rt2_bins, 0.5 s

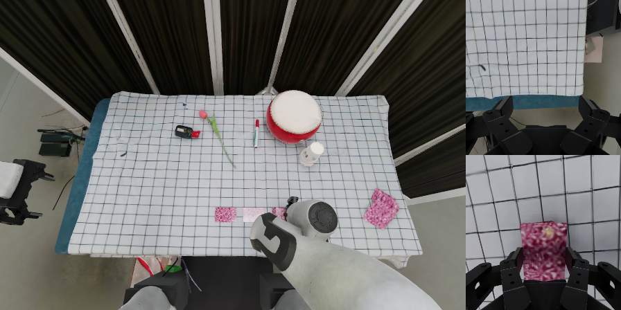R 314 -235 56, 9 -2 -100, -99 10 -10, 52. L 324 469 322, -1 -1 -100, -100 2 1, 85. Camera 234 -16 877, 37 -1 -93, 2 -100 2

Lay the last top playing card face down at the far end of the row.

0 129 188 128 129 133 135 128 128 128 128 128 128 128 0
